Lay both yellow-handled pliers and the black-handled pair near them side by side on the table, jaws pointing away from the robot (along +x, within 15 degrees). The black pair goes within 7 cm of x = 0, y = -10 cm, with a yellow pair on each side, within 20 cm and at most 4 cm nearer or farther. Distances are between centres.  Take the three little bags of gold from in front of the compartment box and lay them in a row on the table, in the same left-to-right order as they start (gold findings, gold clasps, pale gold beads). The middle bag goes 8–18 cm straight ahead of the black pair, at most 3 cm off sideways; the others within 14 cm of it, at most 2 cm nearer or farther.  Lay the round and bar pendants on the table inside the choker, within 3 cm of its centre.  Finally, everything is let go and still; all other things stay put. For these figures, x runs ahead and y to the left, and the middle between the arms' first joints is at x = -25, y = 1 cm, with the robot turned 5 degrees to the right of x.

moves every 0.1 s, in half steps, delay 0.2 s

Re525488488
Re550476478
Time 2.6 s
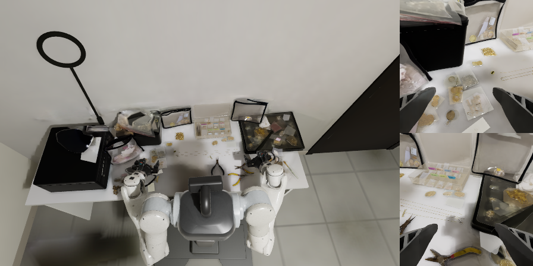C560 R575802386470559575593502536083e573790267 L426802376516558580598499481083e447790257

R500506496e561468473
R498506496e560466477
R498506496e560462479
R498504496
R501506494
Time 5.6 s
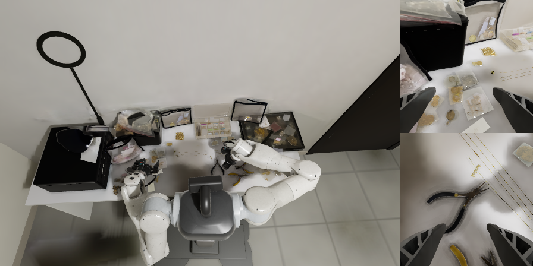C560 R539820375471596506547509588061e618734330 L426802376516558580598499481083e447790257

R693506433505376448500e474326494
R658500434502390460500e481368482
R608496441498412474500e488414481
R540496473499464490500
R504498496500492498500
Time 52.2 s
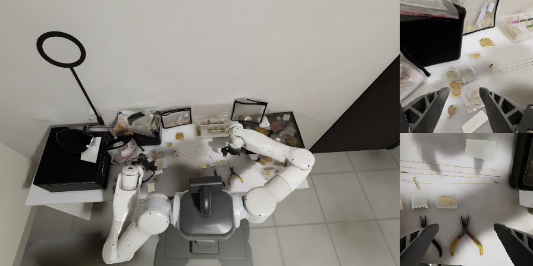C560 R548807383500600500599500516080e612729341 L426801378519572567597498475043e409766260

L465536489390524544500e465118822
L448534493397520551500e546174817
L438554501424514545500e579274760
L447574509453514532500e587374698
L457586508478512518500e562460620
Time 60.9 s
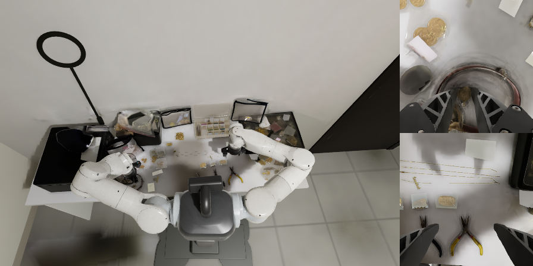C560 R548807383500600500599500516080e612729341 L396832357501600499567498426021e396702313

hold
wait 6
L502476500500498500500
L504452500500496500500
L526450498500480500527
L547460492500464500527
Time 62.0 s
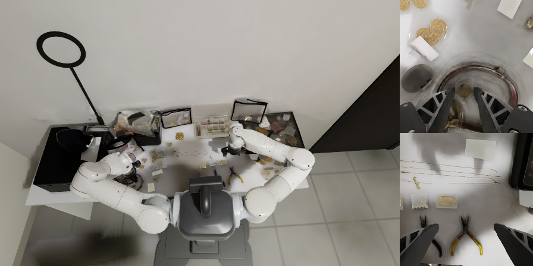C560 R548807383500600500599500516080e612729341 L396829357501600499568498426027e395701311

L573478488500446498517
L587490488500434498500
L604498487498434498500
L610502488498434498500
L598512483498452500500e512502543
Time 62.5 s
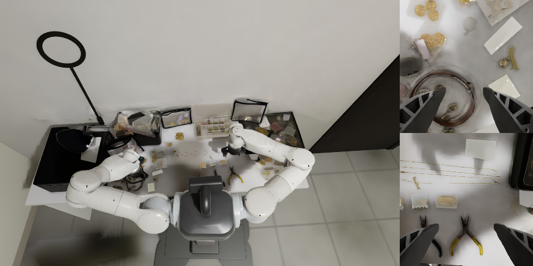C560 R548807383500600500599500516080e612729341 L411822356501600500593499464054e393702304

L584518481498470500500e519496556
L545512486498490500500
L512504495
hold
hold
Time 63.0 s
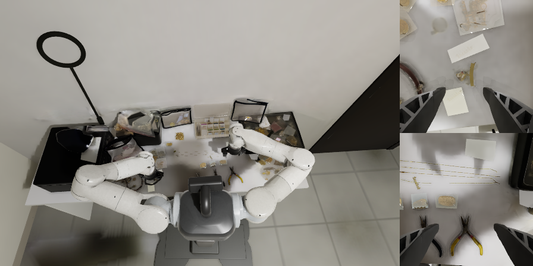C560 R548807383500600500599500516080e612729341 L429824353502600500600498494054e394704311

hold
L501518510500500500490
L502536522500498500490
L501536516500498500494
L499530508
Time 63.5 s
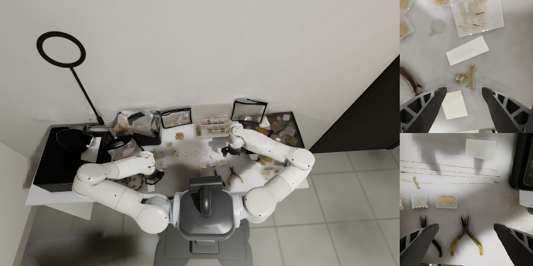C560 R548807383500600500599500516080e612729341 L429827355502600500600498494048e395705313

L500518502
L500510502
L500506502
L500506500
L500504500
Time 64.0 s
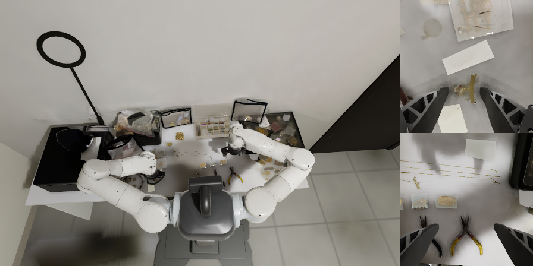C560 R548807383500600500599500516080e612729341 L429832356502600500600498495045e396707318

L502504502
hold
hold
hold
hold
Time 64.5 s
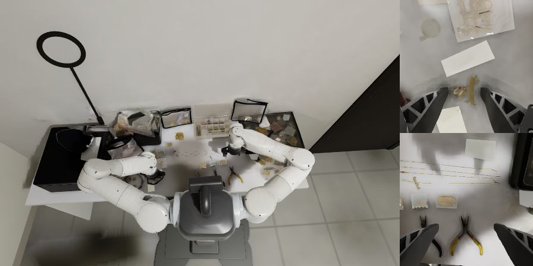C560 R548807383500600500599500516080e612729341 L429833356502600500600498495045e396708319

L500502498
hold
L500502498500500500476
L500502498500500500475
L500500498498500500485
L500500498498500500489
L500500498500500500489
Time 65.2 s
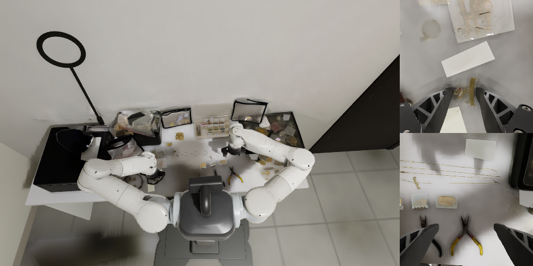C560 R548807383500600500599500516080e612729341 L429833357502600500600498495032e396708319

L500500498500500500489
hold
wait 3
L494476497
L490452497500498500490
L464452503502490500490
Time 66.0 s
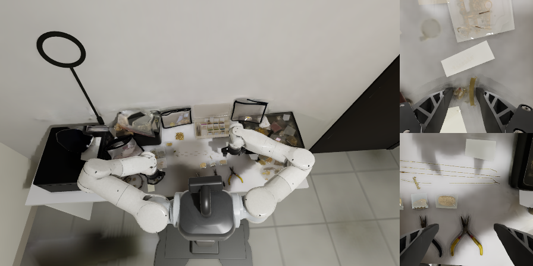C560 R548807383500600500599500516080e612729341 L429832356502600500600498495032e396708317

L438464499502486500490
L404482494502478500490
L386492494504474500490
L394500493502476502490
L410498496502480502490
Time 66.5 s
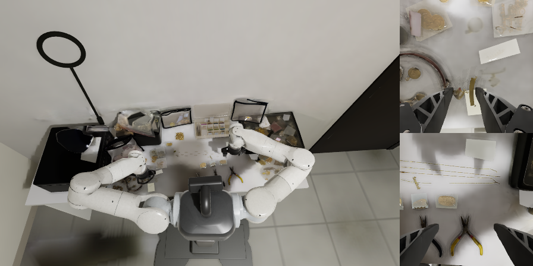C560 R548807383500600500599500516080e612729341 L414824353503600499600498507032e391706303

L448498501502488500490
L479498506
L497498506
L497498506
L497498506
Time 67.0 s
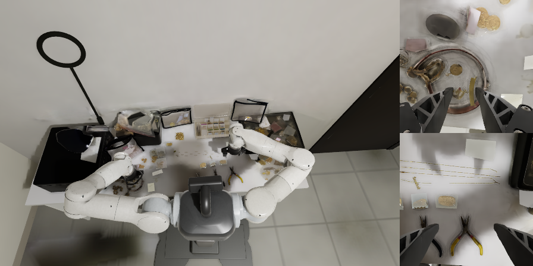C560 R548807383500600500599500516080e612729341 L400825351503600500598498519032e389707295

L498498504
L500498502
hold
L500516502
L500536502
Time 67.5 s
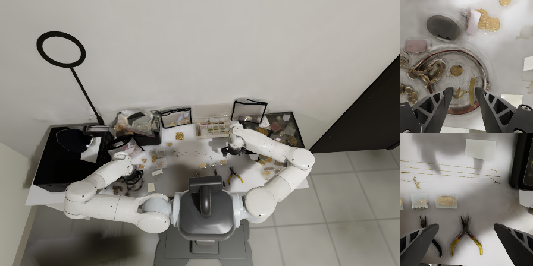C560 R548807383500600500599500516080e612729341 L400824352502600500598498519032e389708295

L498538498500500500490
L498526498e501508514
L498516500e502496518
L498512500
L498508500500500502514
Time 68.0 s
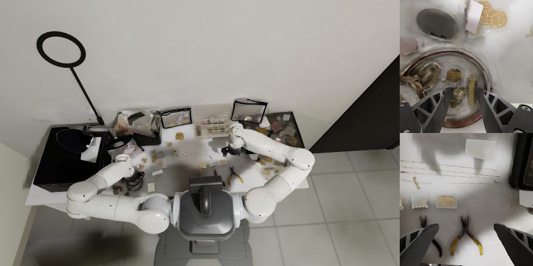C560 R548807383500600500599500516080e612729341 L400831352503600501598497518032e388712296

L498502500500500502508
hold
hold
hold
hold
